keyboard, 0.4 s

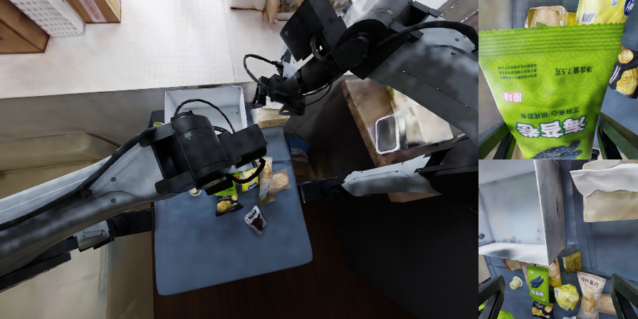R 111 359 237, -36 93 10, 93 36 2, 98. L -47 397 54, -5 100 8, 33 9 -94, 74. Camera 569, 6 98 21, 100 -6 0

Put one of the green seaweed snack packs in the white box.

L> a20 r13 w33 i3 q10 l1 x1
